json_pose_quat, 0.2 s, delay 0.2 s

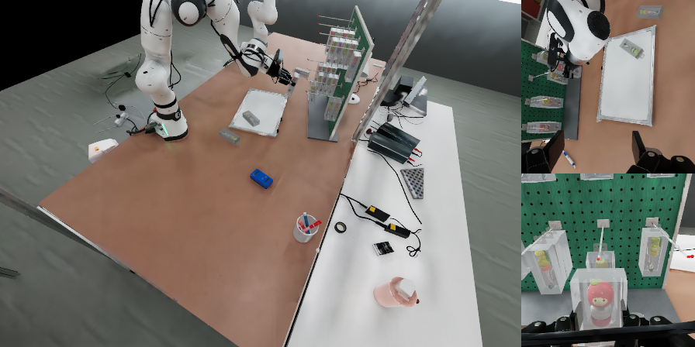R 507 -16 237, 86 30 -41, 34 -94 1, 46. L 38 82 497, 62 -19 -76, -78 -27 -57, 75. Camera 851 -1152 876, -24 55 -80, 88 47 6
{"right": {"position": [0.507, -0.016, 0.237], "rotation": [0.088, -0.827, -0.146, -0.535], "gripper": 0.046}, "left": {"position": [0.038, 0.082, 0.497], "rotation": [0.130, -0.729, 0.592, -0.318], "gripper": 0.075}}

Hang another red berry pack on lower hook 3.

{"right": {"position": [0.522, -0.005, 0.222], "rotation": [0.085, -0.828, -0.155, -0.532], "gripper": 0.005}, "left": {"position": [0.038, 0.082, 0.496], "rotation": [0.131, -0.729, 0.591, -0.318], "gripper": 0.076}}
